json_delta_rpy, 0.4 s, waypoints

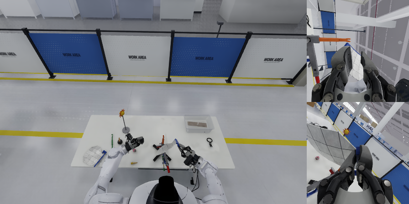R 381 -124 409, 55 80 24, 57 -57 59, 9. L 501 146 288, 48 -84 27, 5 33 94, 17. Camera -101 44 1323, 70 2 -71, 3 -100 0

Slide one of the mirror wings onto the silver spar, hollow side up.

{"right": {"position": {"x": 24.0, "y": 62.6, "z": 3.2}, "rotation": {"roll": 3.3, "pitch": -24.8, "yaw": 9.3}, "grip": 0.00}, "left": {"position": {"x": -0.2, "y": -0.1, "z": -0.2}, "grip": 0.14}}
